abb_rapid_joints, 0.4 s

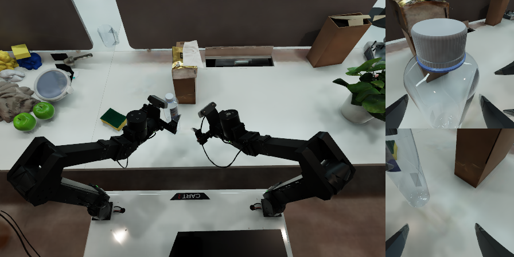R joints 35 83 31 19 -4 -4, 309 -63 101, 64 57 -52, 67 -75 0, 84. L joints -36 79 29 35 -1 2, 334 65 150, 78 -55 -30, -57 -82 0, 84. Camera -156 -20 835, 51 -1 -86, -2 -100 0
T_ROB_R: MoveAbsJ [35.0,82.8,30.8,18.7,-4.3,-4.2], vmax, fine, tool0;
T_ROB_R: g_MoveTo 84.4;
T_ROB_L: MoveAbsJ [-36.0,79.4,29.3,35.1,-1.5,1.7], vmax, fine, tool0;
T_ROB_L: g_MoveTo 84.3;

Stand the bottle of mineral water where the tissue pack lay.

T_ROB_R: g_MoveTo 85.2;
T_ROB_L: MoveAbsJ [-36.2,62.1,23.1,23.7,-1.9,1.5], vmax, fine, tool0;
T_ROB_L: g_MoveTo 85.1;
